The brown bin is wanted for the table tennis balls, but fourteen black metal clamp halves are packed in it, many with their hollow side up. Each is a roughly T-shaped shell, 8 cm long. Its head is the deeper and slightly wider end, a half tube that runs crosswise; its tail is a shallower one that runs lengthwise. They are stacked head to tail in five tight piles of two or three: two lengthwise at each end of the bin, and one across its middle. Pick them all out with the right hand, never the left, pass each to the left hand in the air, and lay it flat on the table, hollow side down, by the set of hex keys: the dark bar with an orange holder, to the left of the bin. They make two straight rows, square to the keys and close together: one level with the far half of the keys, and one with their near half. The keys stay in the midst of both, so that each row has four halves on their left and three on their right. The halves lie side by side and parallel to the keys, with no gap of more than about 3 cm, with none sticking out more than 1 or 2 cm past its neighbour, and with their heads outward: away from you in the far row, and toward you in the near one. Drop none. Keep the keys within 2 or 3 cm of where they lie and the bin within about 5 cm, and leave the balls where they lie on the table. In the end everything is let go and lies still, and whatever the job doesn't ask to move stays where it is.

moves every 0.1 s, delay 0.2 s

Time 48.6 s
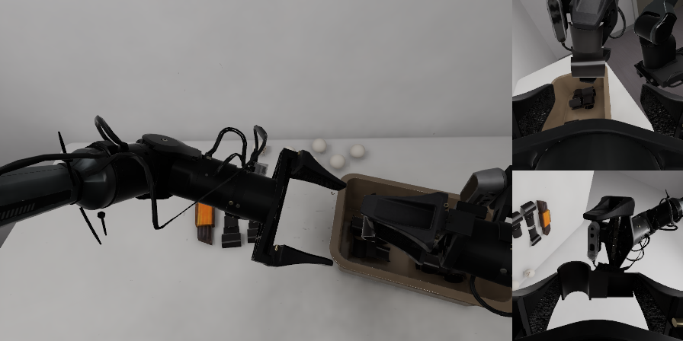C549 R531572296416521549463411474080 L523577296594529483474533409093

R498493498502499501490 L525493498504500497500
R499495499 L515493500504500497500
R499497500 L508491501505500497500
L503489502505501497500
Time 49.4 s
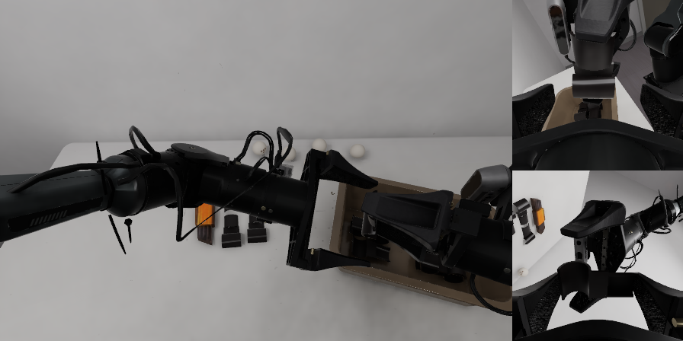C549 R530570295415518549465411471080 L532576295596524485477535409093

L500494499503501499500
L500495499
L500496499
L499497498
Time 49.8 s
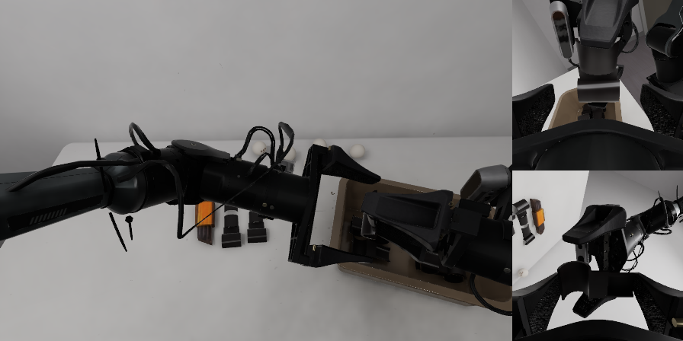C549 R530570295415518549465411472080 L533575296596524485477538410093

L499498498
hold
hold
hold
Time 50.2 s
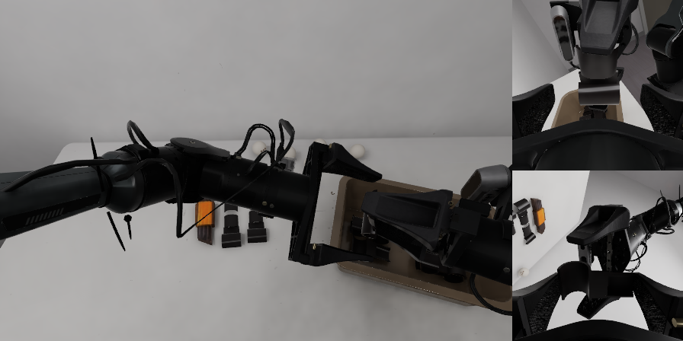C549 R530570295415518549465411472080 L533574296596523485477539411093

hold
L500500499499500500460
L500500500499500500460
L500501500499500500460
L500501500500500500476
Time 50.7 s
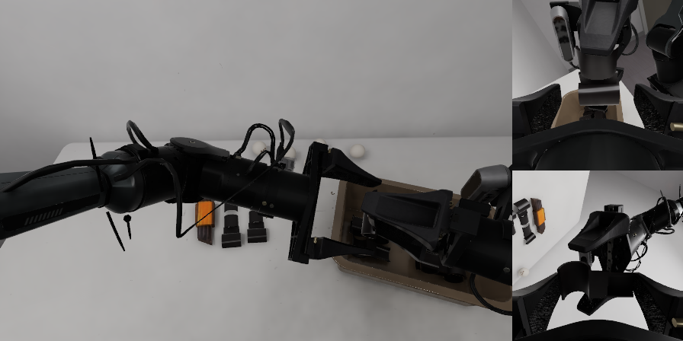C549 R530570295415518549465411472080 L533574296596523485477539411069

L500500500500500500489
L500500501500500500493
L500500500500500500493
L500500500500500500493
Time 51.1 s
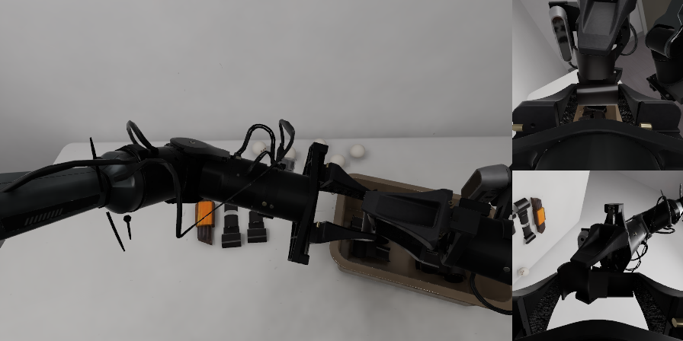C549 R530570296415518549465411472080 L533574295596523485476539411042

R500500499500499500520
R500500499500499500520
R500500499500499500512
hold
hold
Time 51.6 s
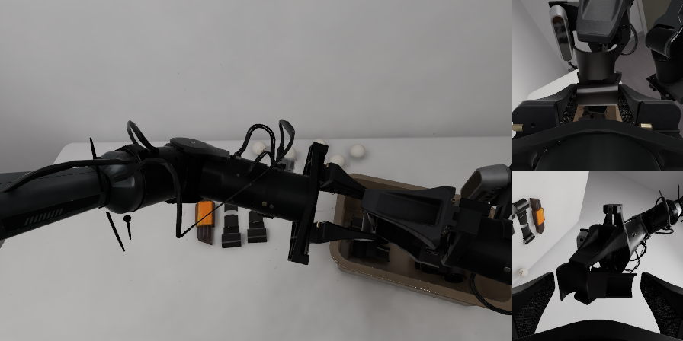C549 R530569295415518549465411471098 L533574295596523485476539411042

hold
R503500499 L494502504
R506499499501501500500 L487503508
R512501497499502499500 L483522507502504509490
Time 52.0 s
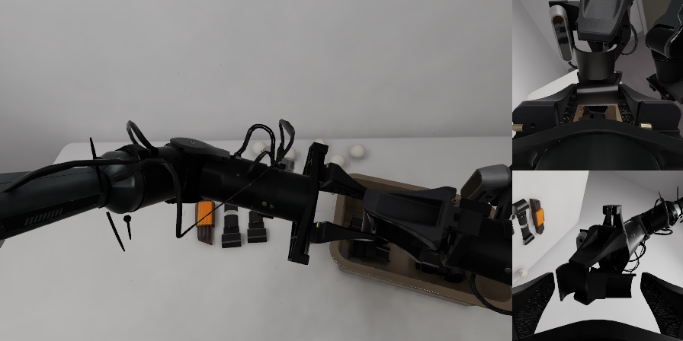C549 R530569295414518548465411471098 L533574295596523485476539411042

R517503495497502498500 L481541506505507518490
R512519492487499493500 L480560506508510528490
R505533491479495490500 L478570508510511533490
R503543492474495486500 L472572518514510535490
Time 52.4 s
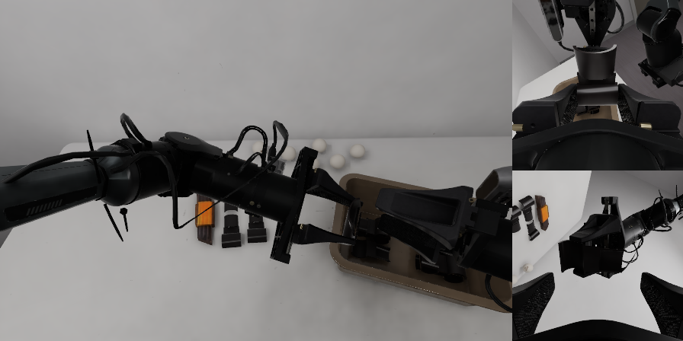C549 R534569295416519551463411472098 L528579296593531482470540413042

R504547493471496484500 L468570525516510536490
R508549495472498481500 L464564534519509535490
R513550498473500479500 L461560540520508535490
R518549500475501476500 L460553548523508533490
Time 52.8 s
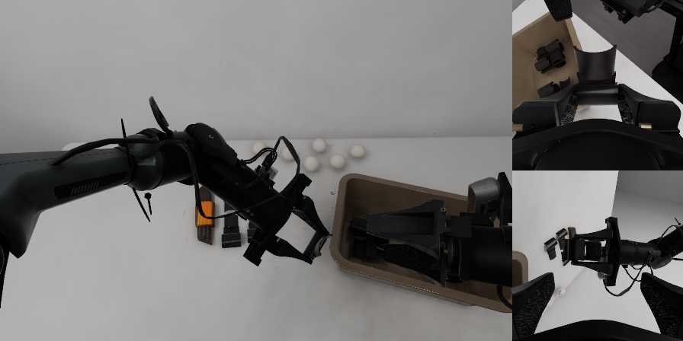C549 R536582291418545536450413495098 L518603301568569477441533427042

R522548502477502474500 L460547554524508532490
R526546506481504472500 L462542561527509530490
R529545510484504470500 L464539566529509528490
R532542518489505468500 L469533570530512526490
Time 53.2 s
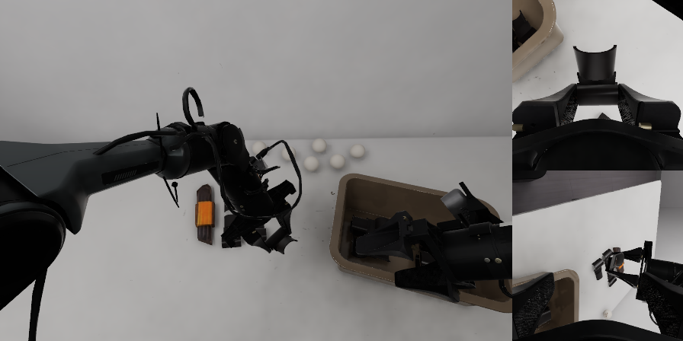C549 R540595290430569520432428515098 L506618312539591487424524440042

R533538523493505467500 L474528572531514524490
R531534533499506467500 L483520574531517521490
R528530541504505468500 L490514574531519520490
R519523544508504473500 L499508567529521517490
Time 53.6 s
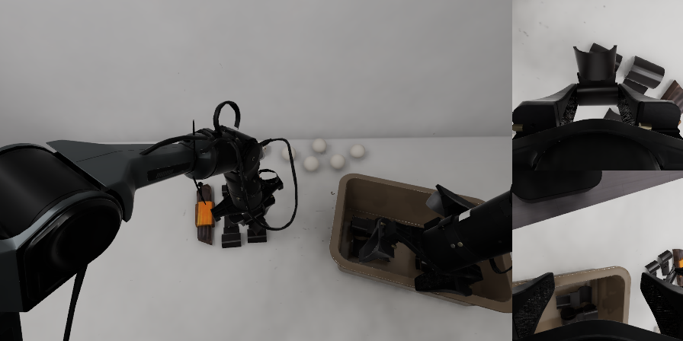C549 R551611295463593506411463528098 L494631335506598517409512459042

R512517543511502477500 L506504561527521514490
R505511534510501485500 L510501545520517509490
R501507526509500491500 L512500532515513505490
R498504516506499496500 L510499518508508502490
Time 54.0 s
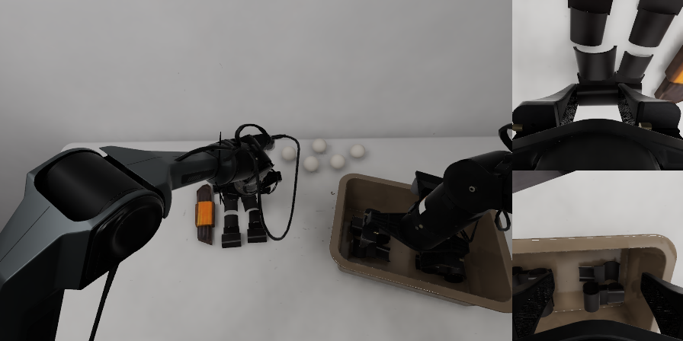C549 R557618305491599511405489530098 L491635353494590542402502480042

R497502509504499498500 L509499510505505500490
R497501505 L508498506503503499490
R497501504 L507499505502502498490
R497501504 L507499504502502498490
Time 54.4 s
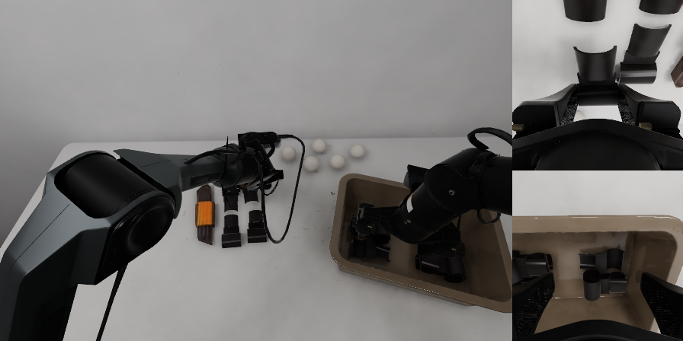C549 R558619311500599517405495530098 L492635360493585552401498490042

R497501503 L507499504502502498490
R497501503 L506499503
R498501502 L504500502
L502500501
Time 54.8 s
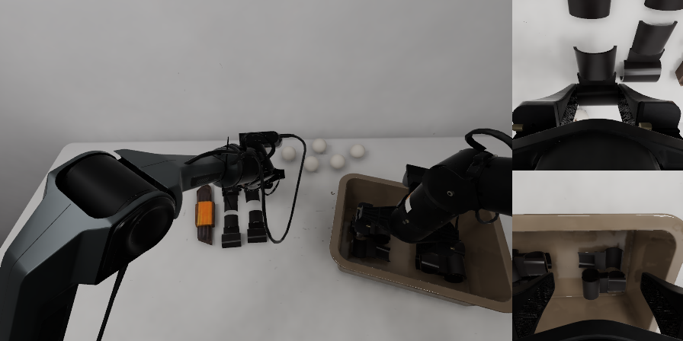C549 R557620312500598518405495529098 L493635361495584553400499491042

hold
hold
hold
R501508502499500499495 L500503501500500500507
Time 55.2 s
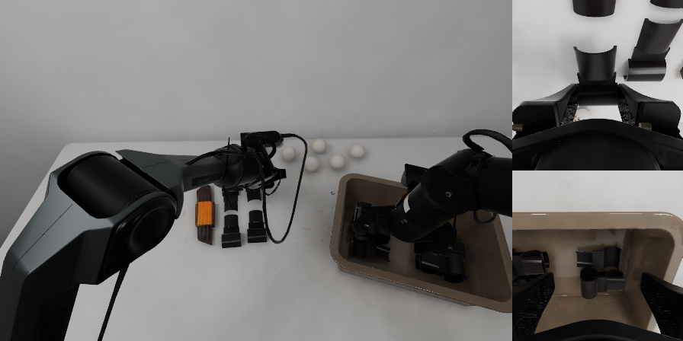C549 R557620312500598519404495529098 L494635361496584554400500492042

R501515504499500499495 L500505502
R501533507499499497500 L500512503
R502548509499498496500 L499517504
R503551507499498497500 L498517504
R502545506 L498515503
